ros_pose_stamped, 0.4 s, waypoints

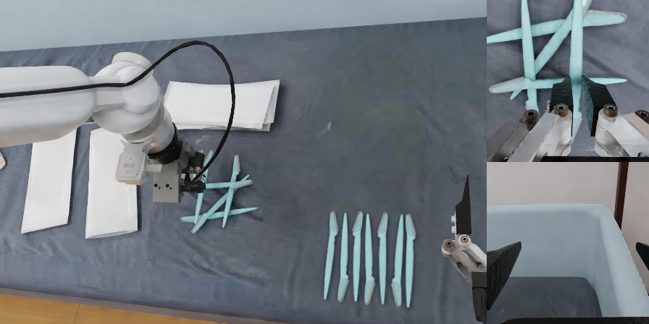R 373 -273 373, 100 3 3, 3 -100 -3, 97. L 494 207 45, 0 0 -100, -2 100 0, 10. Camera 149 -199 858, 41 34 -84, 16 -94 -30
right_pose: {position: {x: 0.3728, y: -0.2729, z: 0.3733}, orientation: {x: -0.697, y: 0.003, z: -0.717, w: 0.021}}
right_gripper: {position: 0.0974}
left_pose: {position: {x: 0.4938, y: 0.2069, z: 0.0446}, orientation: {x: 0.012, y: -1.000, z: -0.001, w: 0.002}}
left_gripper: {position: 0.0101}

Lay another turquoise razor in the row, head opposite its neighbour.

left_pose: {position: {x: 0.4931, y: 0.1823, z: 0.0815}, orientation: {x: 0.236, y: -0.972, z: 0.004, w: 0.002}}
left_gripper: {position: 0.0000}
